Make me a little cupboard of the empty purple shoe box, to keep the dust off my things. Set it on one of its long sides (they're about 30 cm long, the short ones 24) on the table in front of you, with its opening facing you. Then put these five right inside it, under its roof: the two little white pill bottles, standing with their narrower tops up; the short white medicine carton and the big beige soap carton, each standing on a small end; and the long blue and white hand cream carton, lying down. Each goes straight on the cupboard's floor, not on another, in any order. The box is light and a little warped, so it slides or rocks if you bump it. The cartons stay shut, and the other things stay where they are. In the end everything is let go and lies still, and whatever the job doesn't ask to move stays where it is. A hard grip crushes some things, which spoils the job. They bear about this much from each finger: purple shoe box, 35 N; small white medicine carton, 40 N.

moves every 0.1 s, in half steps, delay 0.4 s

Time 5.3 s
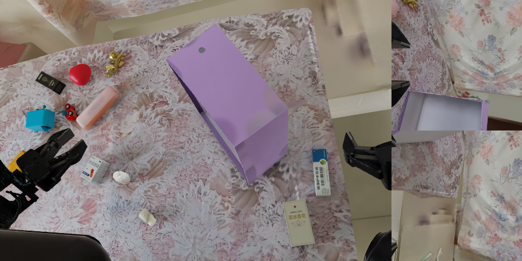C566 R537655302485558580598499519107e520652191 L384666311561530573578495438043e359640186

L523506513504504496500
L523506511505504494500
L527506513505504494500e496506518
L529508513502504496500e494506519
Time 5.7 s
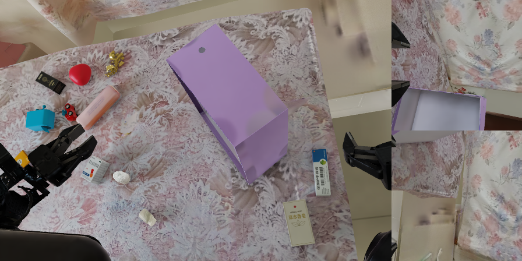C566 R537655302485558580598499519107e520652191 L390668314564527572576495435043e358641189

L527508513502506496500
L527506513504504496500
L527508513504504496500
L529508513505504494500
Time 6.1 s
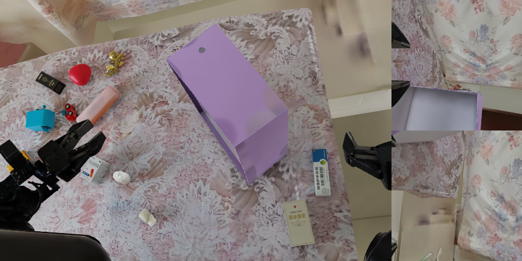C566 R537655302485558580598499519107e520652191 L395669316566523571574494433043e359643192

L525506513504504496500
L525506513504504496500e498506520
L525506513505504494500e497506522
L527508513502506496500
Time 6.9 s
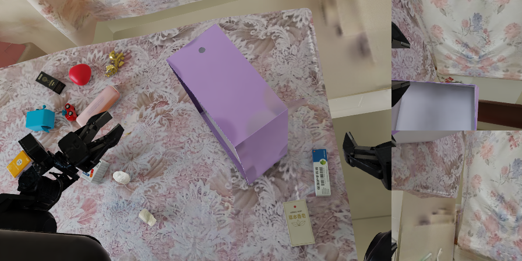C566 R537655302485558580598499519107e520652191 L405672321571515568570495429043e360647199

L525506513504504496500
L525504513504504496500e497504524
L525506513504504496500e497504526
L527508513504506496500
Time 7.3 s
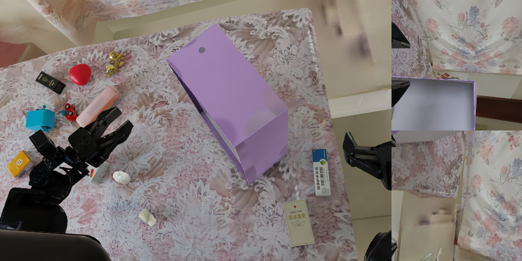C566 R537655302485558580598499519107e520652191 L410673324574511567567495426043e362649204

L529506513504506496500
L529506513504504496500
L529506513502504496500
L529508513503504494500
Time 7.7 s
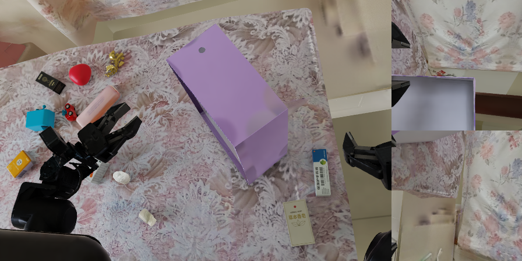C566 R537655302485558580598499519107e520652191 L414674326576506565565496424043e363650208

L525504513504504496500e499502528
L525506513504504496500e495502530
L525506513504506496500
L527508513502504496500
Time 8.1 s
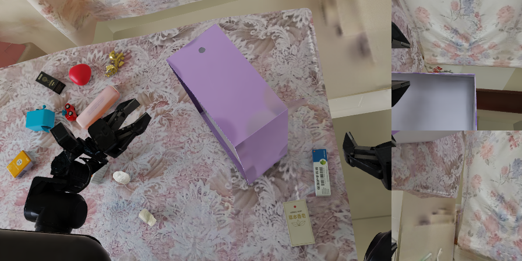C566 R537655302485558580598499519107e520652191 L420675329578503563563496422043e366652212

L527504513504504496500
L525504511504504496500
L521504510e499500526
L519504508502504498500e495498524
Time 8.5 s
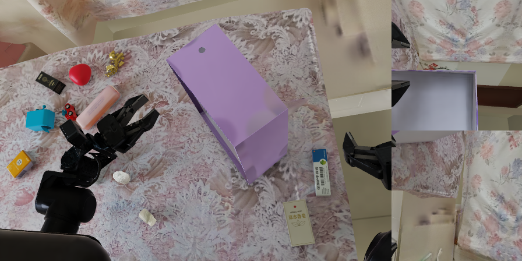C566 R537655302485558580598499519107e520652191 L424676331580499561560496420043e367653218

L517504506502504498500
L515504508502504496500
L515502506
L511502507e494498517
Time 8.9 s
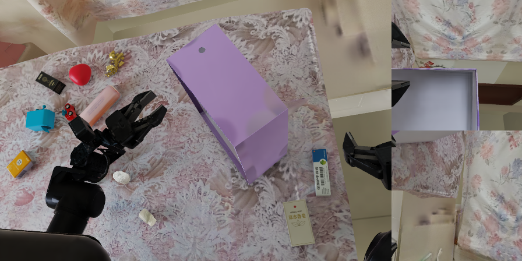C566 R537655302485558580598499519107e520652191 L429677334581496559559497419043e369654222

L511502505502502498500e492496517
L510504503
L512504503
L510500503
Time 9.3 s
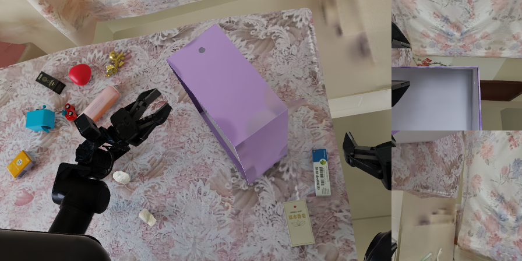C566 R537655302485558580598499519107e520652191 L431678335582493557557497418043e370654225

L510502503502502498500
L507502505
L510502503e494496517
L510500503502502498500e490496517
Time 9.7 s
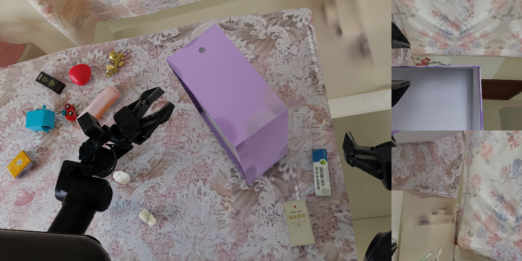C566 R537655302485558580598499519107e520652191 L433678336582492556556498418043e370654228

L510504503
L510504503
L510500503
L510502503502502498500
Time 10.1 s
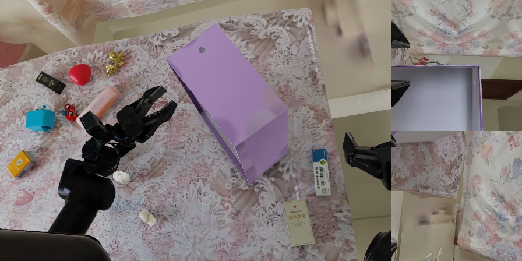C566 R537655302485558580598499519107e520652191 L434678336582491556556498417043e370654230

L510502503
L506502503e495498511
Le491496507
hold
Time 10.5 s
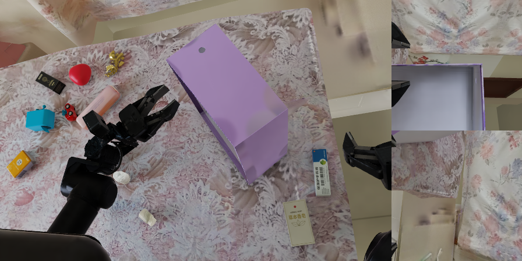C566 R537655302485558580598499519107e520652191 L436679337583490555555498417043e370653232

hold
hold
hold
L511500507
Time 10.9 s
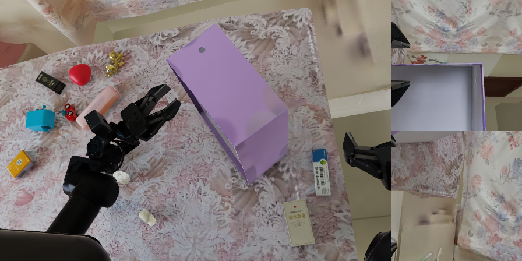C566 R537655302485558580598499519107e520652191 L436679337583489555555498416043e371653234

L519498512
L522496515
L520498514
L515498510
L513498508e496496516
L513500508e494494517
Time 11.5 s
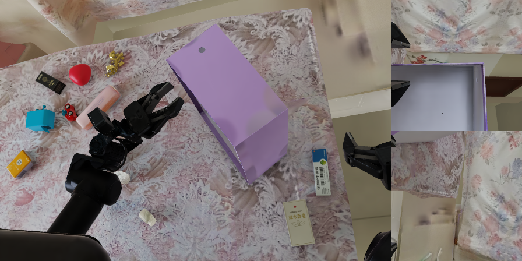C566 R537655302485558580598499519107e520652191 L439679339583489555555499416043e372653235

L515500508
L513498508
L511498507
L511500505
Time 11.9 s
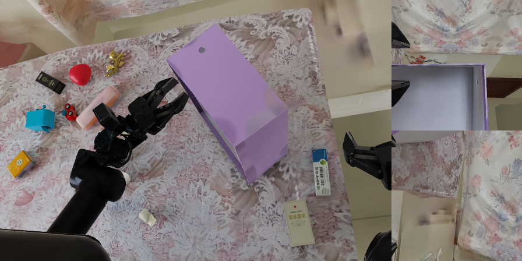C566 R537655302485558580598499519107e520652191 L442679341583489555555498417043e373653238

L509500507
L509498505
L508500503e492494513
L508500503e490494513
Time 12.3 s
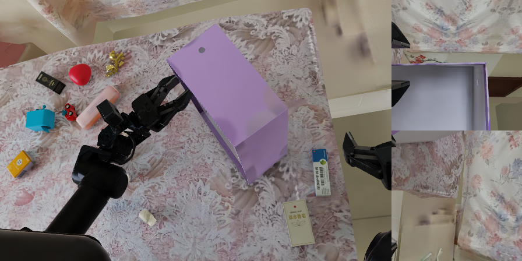C566 R537655302485558580598499519107e520652191 L444678342583489555555499416043e374653240

L506500503
L506498505
L506500505
L507500505
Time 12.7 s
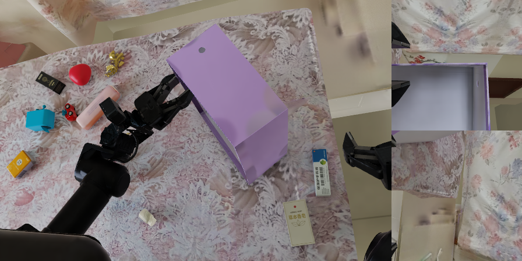C566 R537655302485558580598499519107e520652191 L445678343583489555555498417043e374652241

L509498505
L507500505
L508500503
L508500503e494494513
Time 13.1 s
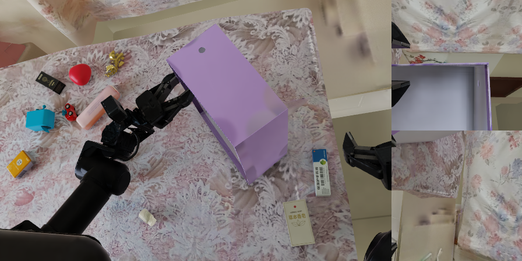C566 R537655302485558580598499519107e520652191 L446678344583489555555499416043e374652243

L509498505e494494515
L506500501
hold
hold
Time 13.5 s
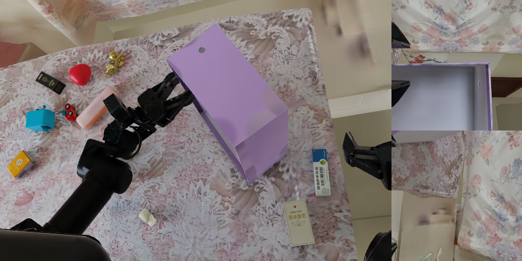C566 R537655302485558580598499519107e520652191 L448678345583489555555498417043e375652244

hold
hold
L500500500500500500460
L500500500500500500460
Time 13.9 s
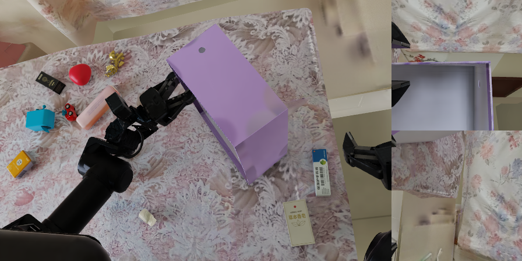C566 R537655302485558580598499519107e520652191 L449678345583489555555499416043e374651245

L500500500500500500470
L500500500500500500489
L498500500500500500494
L498500500500500500494
L500502500500500500494
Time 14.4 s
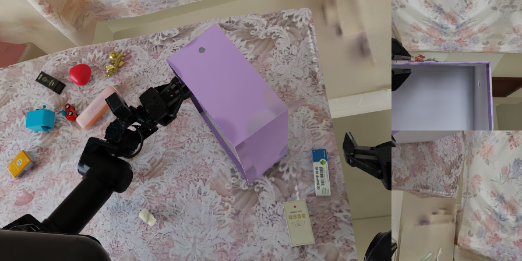C566 R537655302485558580598499519107e520652191 L449678345583489555555498416010e374651245

L500502500
L500502500
L500500502
hold
L498476500502500504494
L496454500503498506494
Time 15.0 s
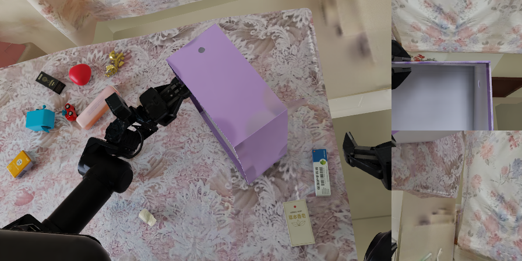C566 R537655302485558580598499519107e520652191 L449678345583489555555498416008e373651245

L493432495511494513494
L491424491516492520494
L491416487519492524494
L491416487519490526494
L494420485519488526494e454482479
L498424484519490526494e464484482
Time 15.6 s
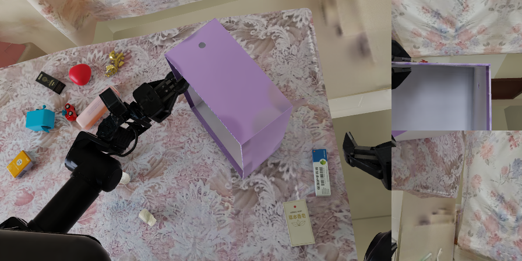C566 R537655302485558580598499519107e520652191 L447670346582495558558506419008e365649242

L500434482519490524494
L500438484519488526494
L504448480517488526494
L511448477519492526494
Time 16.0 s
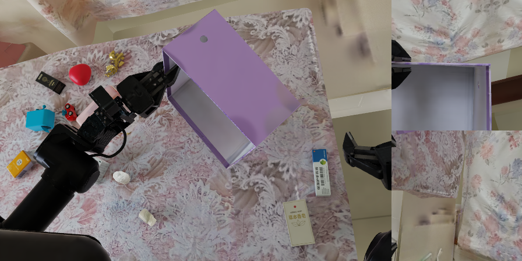C566 R537655302485558580598499519107e520652191 L445657344576505564560529426008e354645239

L514456480519492526494
L514460482519490526494
L517470478519490526494
L519474478519490526494
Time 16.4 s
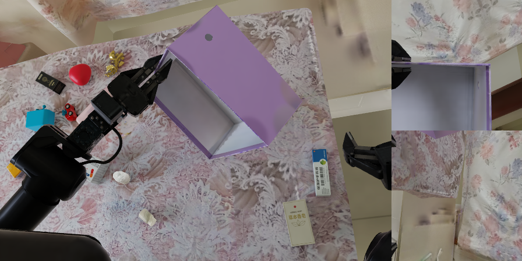C566 R537655302485558580598499519107e520652191 L444648342568512573559551437008e349642238

L523482478517492526494
L527486477517492526494
L529496477517492526494e531512524
L531502477517492526494e535514524
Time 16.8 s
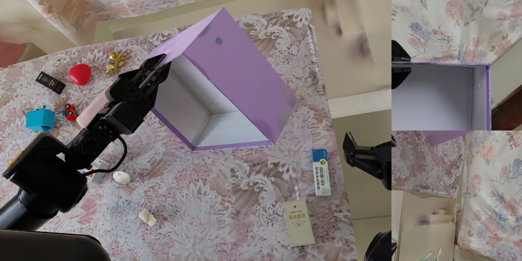C566 R537655302485558580598499519107e520652191 L444643339557516580550570450008e348641242

L529512479515492524494
L528518481513492524494
L522514486510496517494
L521514488509498513494
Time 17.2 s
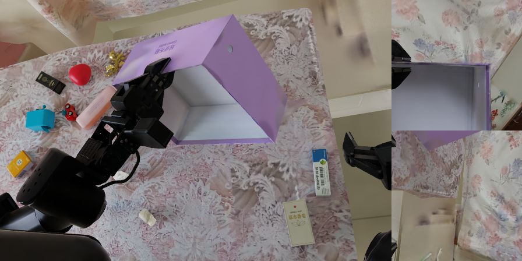C566 R537655302485558580598499519107e520652191 L447642336546517587537586464007e353642247

L515514494510494515494
L517518490508496515494
L517514492507498513494
L513514493507496511494
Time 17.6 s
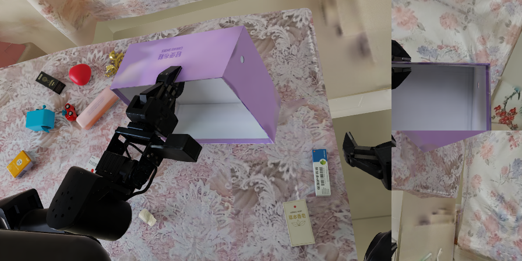C566 R537655302485558580598499519107e520652191 L450645334538515591525593474007e359643251

L513510495507498507494e523514493
L513512495505498507494e520514486
L506514497503496506494
L507512495503498506494
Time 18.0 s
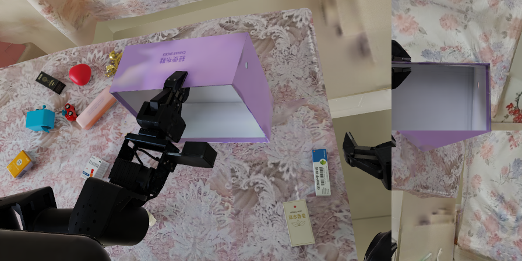C566 R537655302485558580598499519107e520652191 L452649333532514594516597480007e364644254

L509508495504500504494
L508504497504498504494e514510487
L506502497e514512483
L506508497502498502494
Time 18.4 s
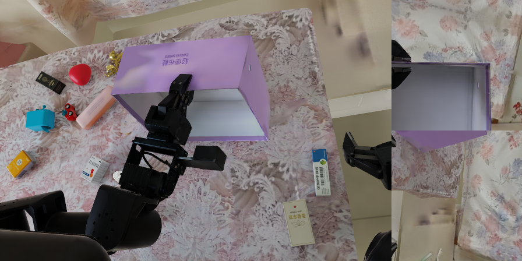C566 R537655302485558580598499519107e520652191 L453652332529512595511598484007e367646252

L502504498
L504502498504500502494
L506502497504500504494
L506502497e512512481
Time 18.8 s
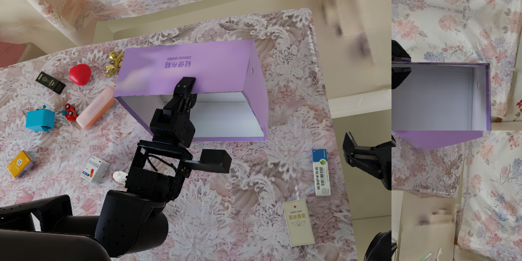C566 R537655302485558580598499519107e520652191 L454654332527512595508599486007e369648251

L508502497504500502494e513514475
L502508498502496502494
L504506498
L504502498502498502494
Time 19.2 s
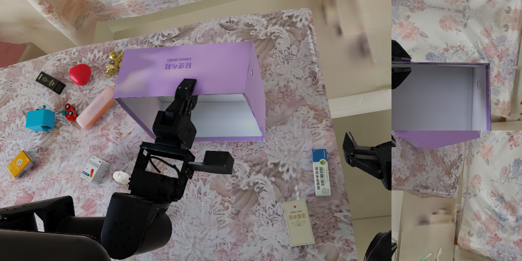C566 R537655302485558580598499519107e520652191 L454655331527511596505599488007e371648250

L504504496504498504494
L506502497e510508485
L506498499e506506485
hold
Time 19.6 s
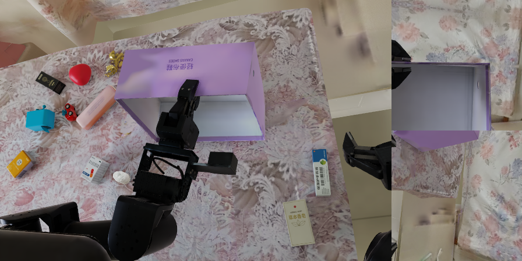C566 R537655302485558580598499519107e520652191 L455657331525510596503599489007e373650248

hold
L502496498
L502496498
L502496500
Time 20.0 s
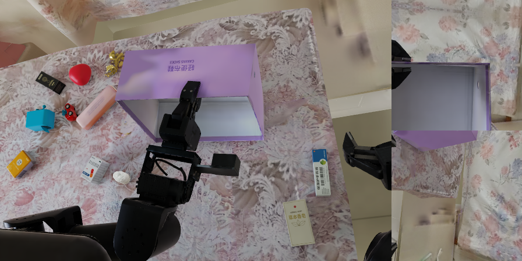C566 R537655302485558580598499519107e520652191 L455658331524509597501599490007e374651246

L502494500
L502496500
hold
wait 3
L500502500
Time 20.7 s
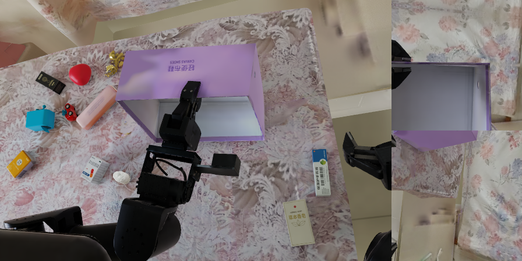C566 R537655302485558580598499519107e520652191 L455658331524509597501599490007e374651246

L500506500
L500510500
L498512500
L498512500
L500510498
L500510498
L500510500e502506484
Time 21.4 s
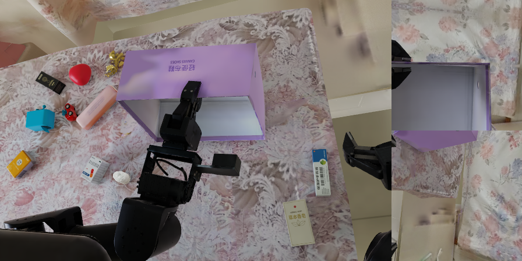C566 R537655302485558580598499519107e520652191 L456658331524509597502600491007e374651246

L498512500e502506484
L496514500
L498512500
L500508500
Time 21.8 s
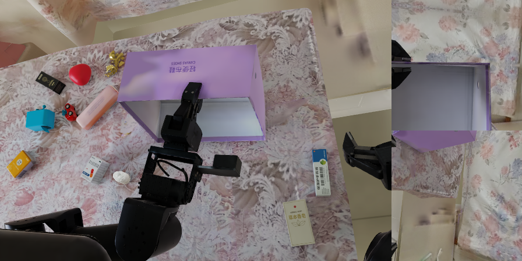C566 R537655302485558580598499519107e520652191 L456659331524509597501600491007e375652245

hold
L500502498500500500524
L498502500500500500524
L498504500500500502519
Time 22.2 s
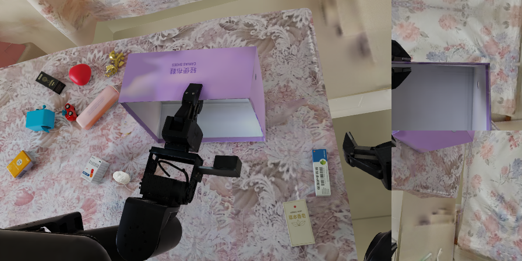C566 R537655302485558580598499519107e520652191 L455661331524509597501600491007e375652243

L500504498498500502505
L500506498
hold
hold
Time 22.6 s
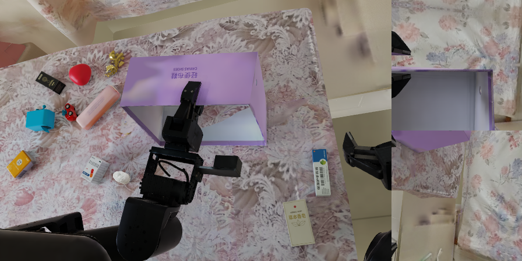C566 R537655302485558580598499519107e520652191 L456660331524508597502600491027e375652243

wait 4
R491504495500504504500 L495500491500506500500
R481508490499510506500 L490498481500512498500
R474512485497510508500 L489498475500512498500
R473512487497508508500 L490496479500510498500
R477510489497508508500 L492496479500510498500
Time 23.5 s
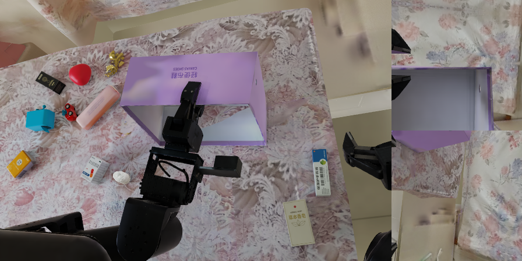C566 R537655302485557581598499518107e519652191 L455661331525509596501600490030e374652243

R473512487497508508500e479498488 L490496479500510498500
R473512487497510508500e478496483 L489496477500510498500
R474514483495510507500 L488496479500510496500
R473512487497510510500 L490496479500510496500
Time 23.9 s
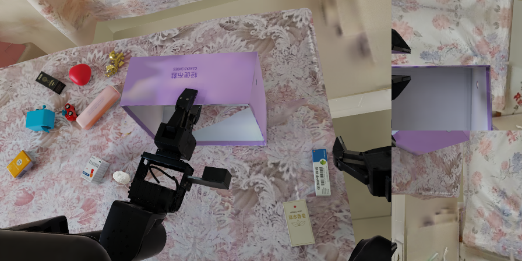C566 R533657300489558581599504511107e513652190 L454661326532509594501600490030e366650241

R471512487497510510500 L488496479500510498500
R481508490497506506500 L494496485498506498500
R489510489496504504500 L491498491496502496500
R483512490493508505500 L487500490497500494500
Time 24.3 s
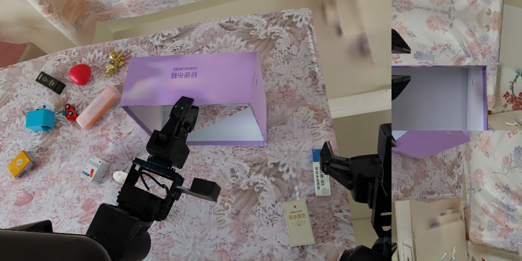C566 R528659297492559580600509504107e508652187 L452661322540508591502600490030e359648239

R479514488493508507500 L483502490497498492500
R481512488493508505500 L485502488495498491500
R484516484493510505500 L485500488495500491500
R482514486493508507500 L485500490495500491500
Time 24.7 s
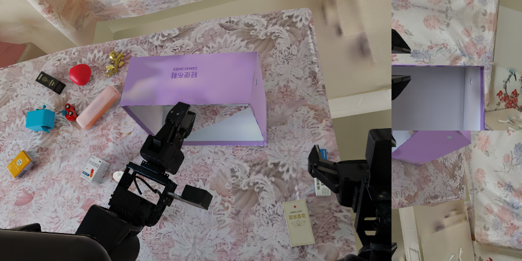C566 R523661296492561579599514499107e506651186 L450661319543509590503599489030e355646237

R493512489494506503500 L489500495497498494500
R491512493494506503468 L489500493495498493500
R481514494491506507468 L483502490493496489500
R483518492487506507476 L479500490493494489500
